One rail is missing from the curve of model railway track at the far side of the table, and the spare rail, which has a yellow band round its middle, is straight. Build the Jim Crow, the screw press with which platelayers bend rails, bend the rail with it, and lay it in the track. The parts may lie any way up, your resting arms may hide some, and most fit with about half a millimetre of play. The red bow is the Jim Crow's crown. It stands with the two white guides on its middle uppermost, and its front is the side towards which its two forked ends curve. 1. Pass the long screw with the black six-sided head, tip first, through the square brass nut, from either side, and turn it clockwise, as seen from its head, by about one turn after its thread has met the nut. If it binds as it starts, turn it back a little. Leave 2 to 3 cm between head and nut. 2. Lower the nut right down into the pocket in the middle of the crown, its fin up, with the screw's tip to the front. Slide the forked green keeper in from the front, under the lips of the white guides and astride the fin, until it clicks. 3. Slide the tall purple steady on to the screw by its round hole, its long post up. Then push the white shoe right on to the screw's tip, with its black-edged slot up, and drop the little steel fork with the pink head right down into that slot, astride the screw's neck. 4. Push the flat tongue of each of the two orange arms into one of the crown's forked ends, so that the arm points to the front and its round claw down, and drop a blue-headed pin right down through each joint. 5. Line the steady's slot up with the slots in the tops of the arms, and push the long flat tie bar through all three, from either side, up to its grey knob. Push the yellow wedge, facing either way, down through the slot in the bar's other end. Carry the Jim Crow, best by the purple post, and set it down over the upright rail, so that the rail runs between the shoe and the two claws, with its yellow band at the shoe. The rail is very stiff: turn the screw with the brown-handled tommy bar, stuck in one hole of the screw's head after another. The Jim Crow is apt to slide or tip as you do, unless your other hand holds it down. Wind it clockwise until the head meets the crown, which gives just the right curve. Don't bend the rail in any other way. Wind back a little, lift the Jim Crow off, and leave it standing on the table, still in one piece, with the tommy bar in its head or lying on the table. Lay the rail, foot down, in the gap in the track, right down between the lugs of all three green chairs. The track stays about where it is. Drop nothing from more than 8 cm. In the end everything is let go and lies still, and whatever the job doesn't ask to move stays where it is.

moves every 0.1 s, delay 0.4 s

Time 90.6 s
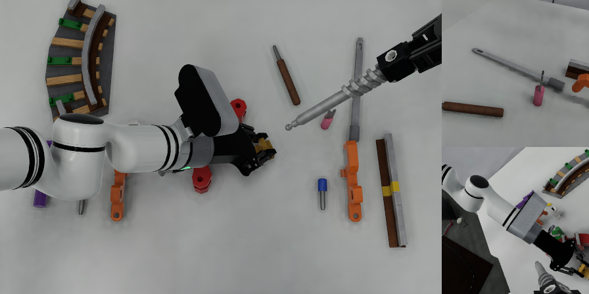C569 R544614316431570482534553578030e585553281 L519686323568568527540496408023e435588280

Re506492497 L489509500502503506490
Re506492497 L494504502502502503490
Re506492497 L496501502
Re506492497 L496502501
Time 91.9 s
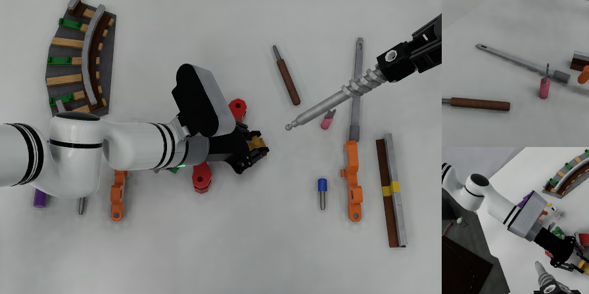C569 R544614316431570482534553578030e585553281 L516687324566570528538500408023e436587281

Re506492497 L499498506500496499490e486523481
Re506492497 L498498507500495499490e488520483
Re506492497 L498498507500495499490e490517486
Re506492497 L497498509500495499490e492514488
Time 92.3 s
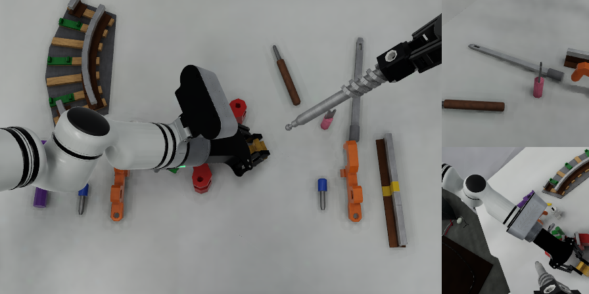C569 R544614316431570482534553578030e585553281 L516688322566571525535501406023e433590278

Re506492497 L497498509500495498490
Re506492497 L497498509500495498490
Re506492497 L497498509499495498490
Re506492497 L497498509499495498490
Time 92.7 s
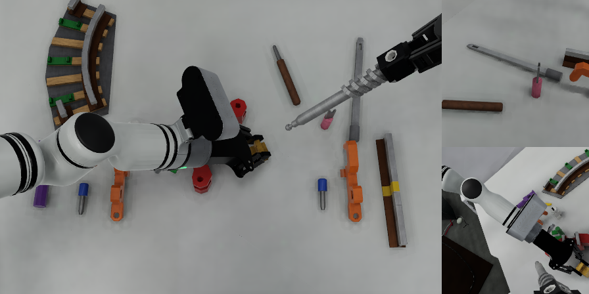C569 R544614316431570482534553578030e585553281 L517688322566571525535501406023e431593276

Re506492497 L497498509499495498490
Re506492497 L497498509499495498490
Re506492497 L497498509499494498490
Re506492497 L497498509499494498490
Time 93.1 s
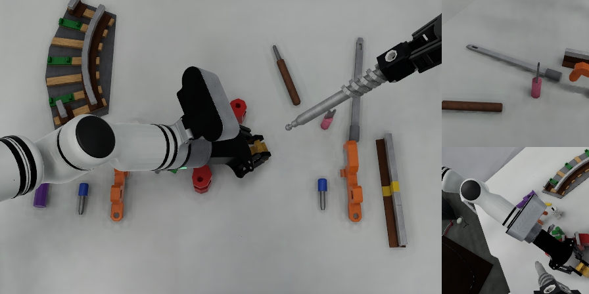C569 R544614316431570482534553578030e585553281 L517688322566571525534502406023e430594275

Re506492497 L497498509500495498490
Re506492497 L497498508500495498490
Re506492497 L497498509499494498490
Re506492497 L497498509499495499490
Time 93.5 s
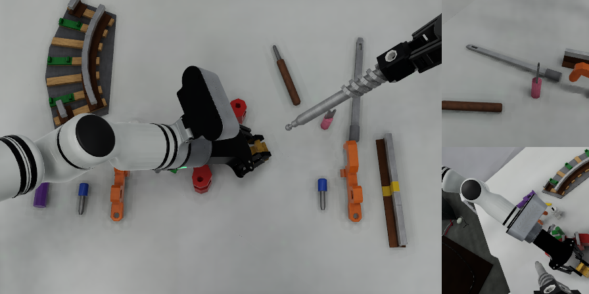C569 R544614316431570482534553578030e585553281 L517688322566571525534501406023e430594275

Re506492497 L496498509499495499490
Re506492497 L496498509499495498490
Re506492497 L496498509499495498490
Re506492497 L496498509499494498490
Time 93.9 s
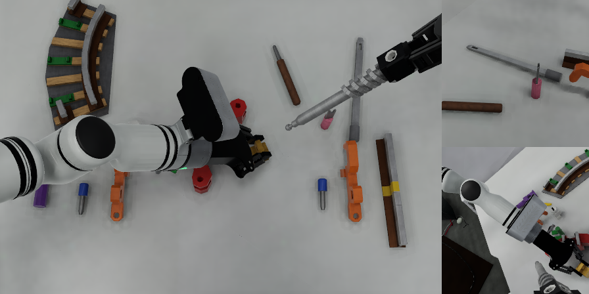C569 R544614316431570482534553578030e585553281 L517688322566571525534502406023e430595275

Re506492497 L496498509499494498490
Re506492497 L496498509499495498490
Re506492497 L496498509499495498490
Re506492497 L496498509499494498490
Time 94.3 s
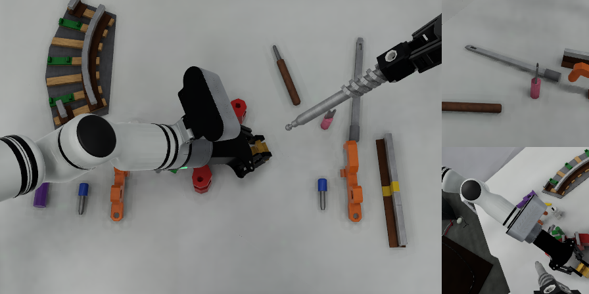C569 R544614316431570482534553578030e585553281 L517688322566571525534502406023e431594275

Re506492497 L496498509499494498490
Re506492497 L496498509499494498490
Re506492497 L496498509499495499490
Re506492497 L496498509500495499490
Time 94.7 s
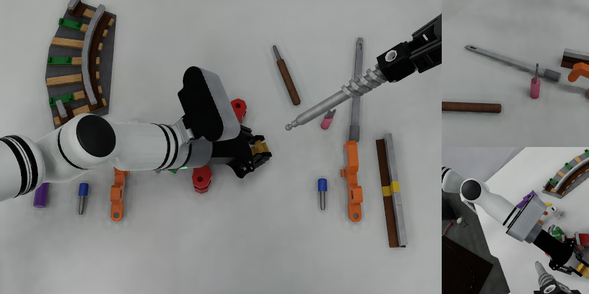C569 R544614316431570482534553578030e585553281 L517688322566571525534501406023e431594275

Re506492497 L496498509500495498490
Re506492497 L496498509499494498490
Re506492497 L496498509499494498490
Re506492497 L496498509500495498490
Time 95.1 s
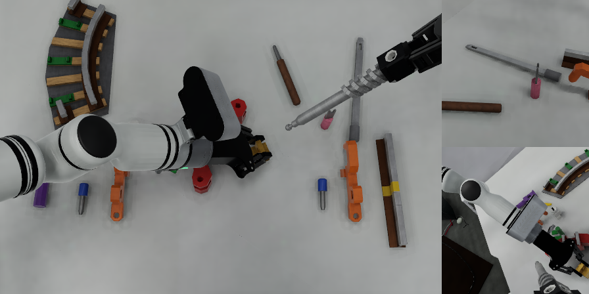C569 R544614316431570482534553578030e585553281 L517688322566571525534501406023e431594275

Re506492497 L496498509499495498490
Re506492497 L496498509499495498490
Re506492497 L496498509499495499490
Re506492497 L496498510499495499490
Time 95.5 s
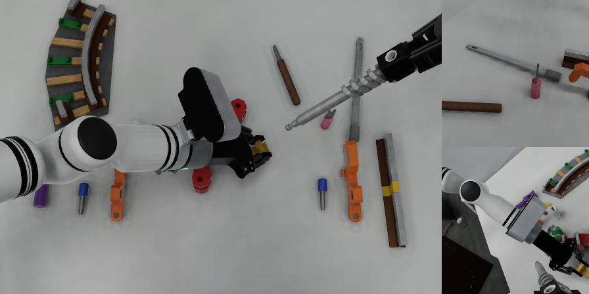C569 R544614316431570482534553578030e585553281 L517688322566571526535502406023e431594275

Re506492497 L496497510500495498490
Re506492497 L496498509499495498490
Re506492497 L496498509499494498490
Re506492497 L496498510499494498490
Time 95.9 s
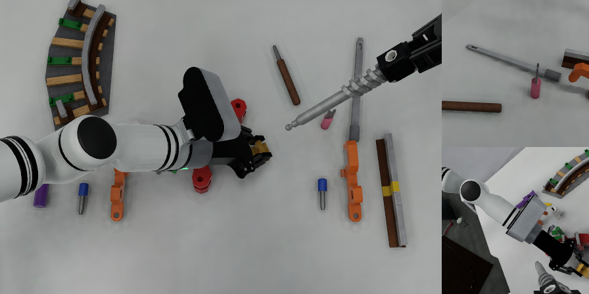C569 R544614316431570482534553578030e585553281 L517688322566571525534501406023e431594275

Re506492497 L496498510500495498490
Re506492497 L494486508503498500490
Re506492497 L493475507506501501490
Re506492497 L492469511511506501490
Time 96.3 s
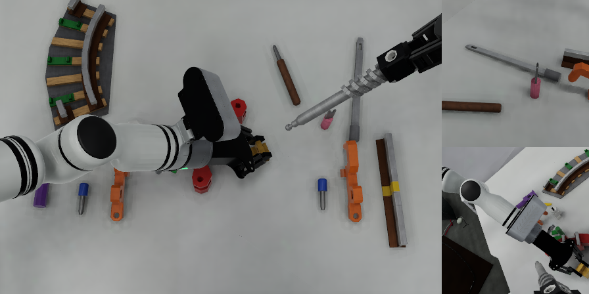C569 R544614316431570482534553578030e585553281 L517688322566571525534501406023e430594275

Re506492497 L494468518514507501490
R500500500515486504490e506493496 L494473512515507501490
R500500500529471507490e506493497 L496471512515508500490
R501499501533467508490 L497471511515508500490
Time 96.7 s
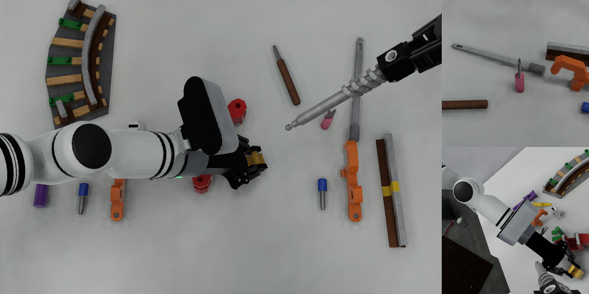C569 R544614316431570482534553578030e585553281 L515687317565573522528504404023e428590277

R500500500533467508490 L497471511515508500490
R500500499532467508490 L500469509515509499490
R502499501533467508490 L502468510515509499490
R500500500532467508490 L503469509515510499490
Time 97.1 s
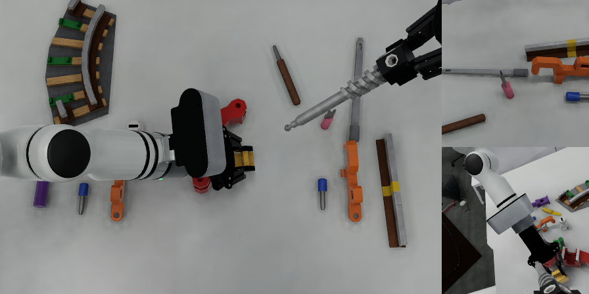C569 R544614316431570482505529596030e586552281 L510680315563574523506526403023e423581280

R499501499532467508490 L505467509515510498490
R500501500532467508490 L505467507515510498490
R501501500533467507490 L507467505515511498490
R500501499533466508490e502498499 L510466505515511498490
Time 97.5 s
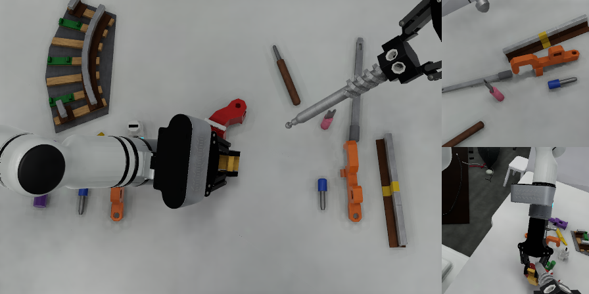C569 R544614316431570483455478587030e587552281 L504676311562575524484542411023e420572282

R501499501533467508490e500502500 L510467504514511498490
R500500500532467508490 L512466502514512497490
R500501500532467508490 L513466501514512496490
R500501500532467508490 L513467499513512497490
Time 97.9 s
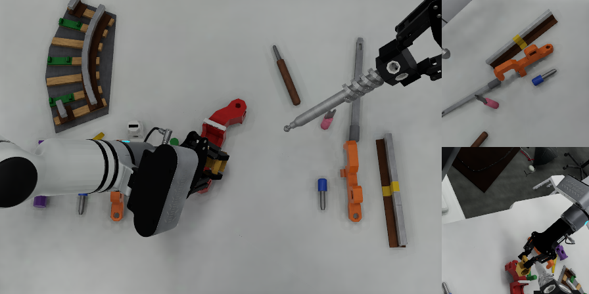C569 R543614316431570482428438533030e587552281 L499671309561575526463555425023e420563283

R500501499532467508490 L515467498514513497490
R500500500532467508490 L516467497514513496490
R501500500533467508490 L516467496512513496490
R486505501518482504490e508491495 L517468496511512496490
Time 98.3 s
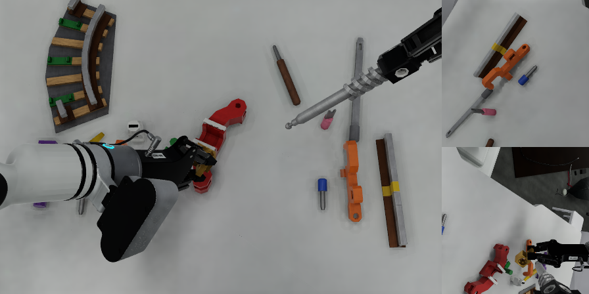C569 R544614316431570482439431462030e586553281 L494665306559576527445563445023e421555284

R477509502504497500490 L519470497510510495490
R477508503 L521473496508508494490
R488503503 L524477498504505492490
R489503502 L527480500501502491490
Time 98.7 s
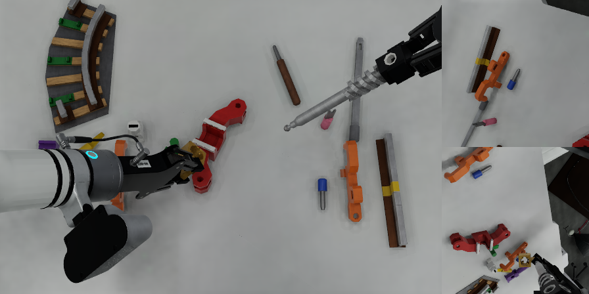C569 R542615316431570482476455414030e587553281 L490660304559576528431565469023e421548283

R487504501 L527482501500501491490
R486504501 L526483500500500491490
R489502501 L526483500500501490490
R490502501 L527482499500501490490
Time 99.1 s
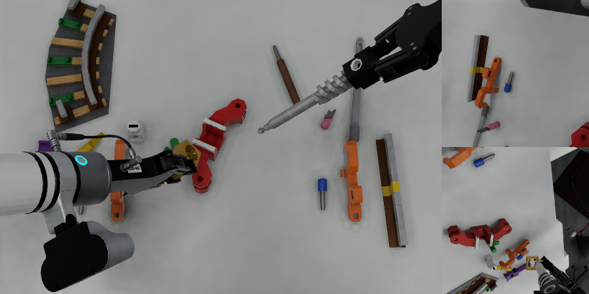C569 R535618316432571482477456413030e589550279 L488657302559576529426564482023e422544282

R491501501 L515489499500501495490
R491501501 L510493499500500496490
R492501500 L508495500
R492502500 L504498499
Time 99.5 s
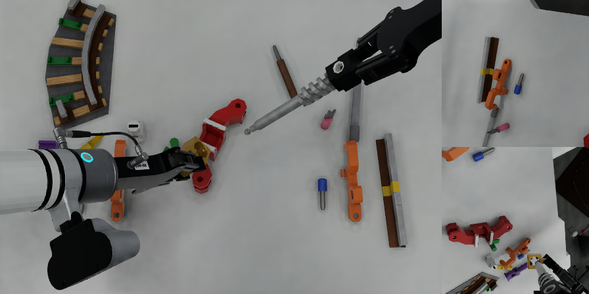C569 R532620317432571483477456413030e588550280 L491655303561574529428567482023e421544282

R494501501 L503498499
R496499501
R497499500
R498499501
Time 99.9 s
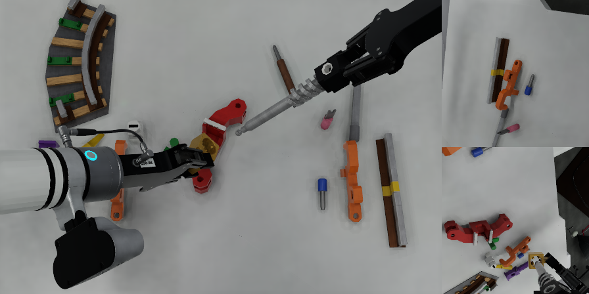C569 R529621317432571483477456413030e587550280 L494653303564571529431570483023e420544282

R498498500
R499498501
hold
hold
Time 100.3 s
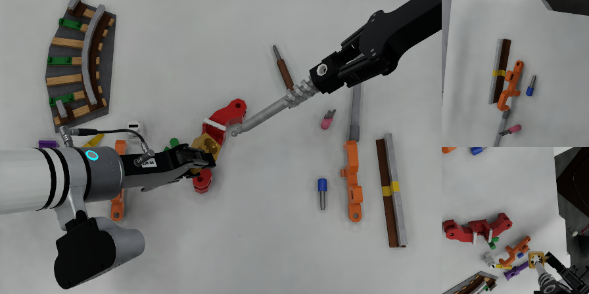C569 R527621317432571482477456413030e587550280 L494652303565570529431570483023e420545282

hold
hold
R498501498498501500490
R497501497496503500490 L501500500
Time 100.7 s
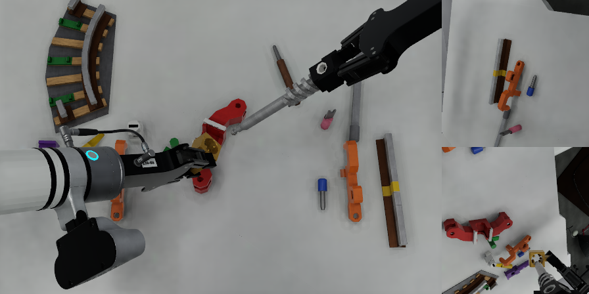C569 R527621317432571483477457413030e587550280 L495652303565570529431571483023e420545282

R495504497493506499490 L502499500
R494508498491509498490 L502498500
R493509498491510498490 L502497501
R493508498491510498490 L502497501
R495508499491509498490 L502498502
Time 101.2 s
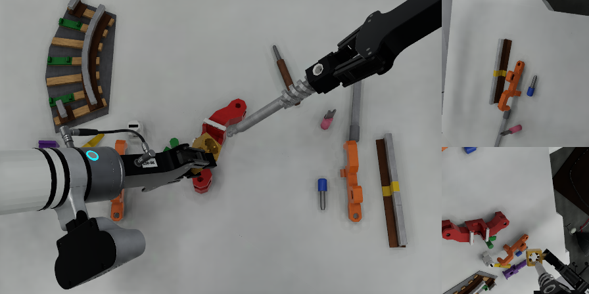C569 R526621316431570482474453416030e587550280 L495652303565570529431571482023e420545282

R495508499491509498490 L502498502
R494509499491510497490 L501498502
R493509498491509497490 L501498501
R493508499491509498490 L502497501
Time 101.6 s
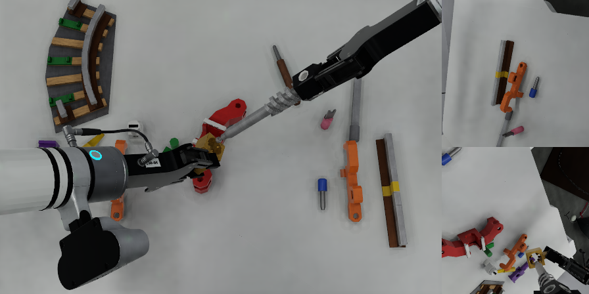C569 R523623316431570482463444426030e587550280 L496651302565570529432571482023e421544282

R493508499491509498490 L502497502
R493508498491509498490 L501498502
R493508498491509498490 L501498501
R493508498491509498490 L502497501
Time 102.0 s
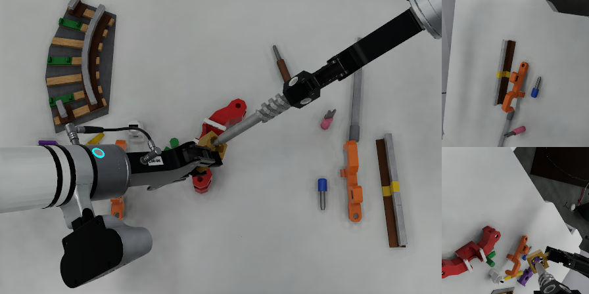C569 R521627315431570482451437440030e586551281 L497651303565570529432571482023e422543282

R492508499491509498490 L502497501
R492508499491509498490 L503496502
R492508499491509498490 L503496502
R493507499492509498490 L503496502
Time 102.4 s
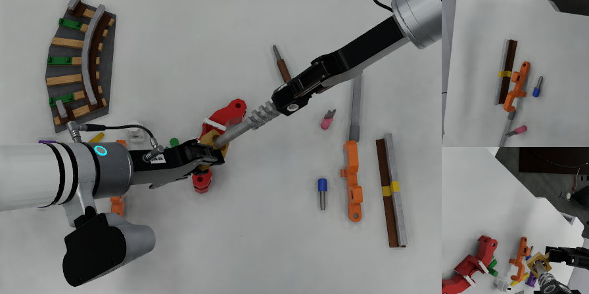C569 R518630314431570482441431459030e585552281 L497650303565570529431571482023e422542282

R494506499493507498490 L502497501
R495505499494506498490 L502497501
R495505499494506498490 L502497502
R495505499495506499490 L503497502
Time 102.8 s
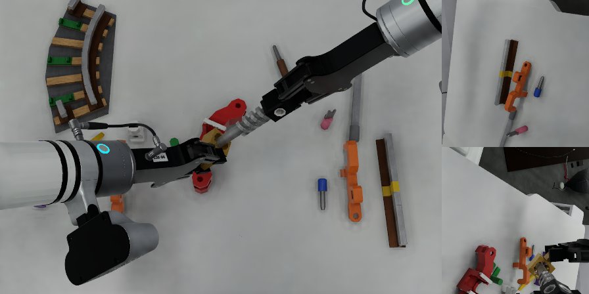C569 R515633314430570483434428478030e583553282 L498649303565571529431570482023e423542283

R495506499495505499490 L503497502
R497504499496504499490 L502497501
R499502499 L501498501
hold
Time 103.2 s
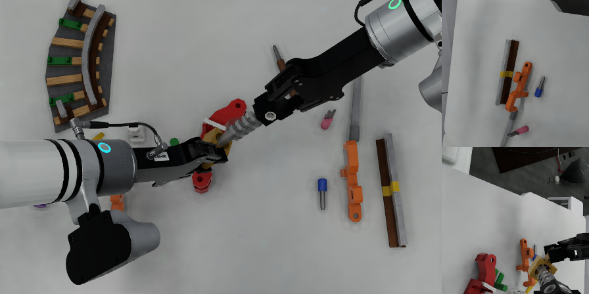C569 R513635313431570483430429491030e582553283 L498649303565571529431570482023e423541282

hold
hold
R500500501484516496490 L501498501499500501490
R500500500468531492490 L501497501498499502490
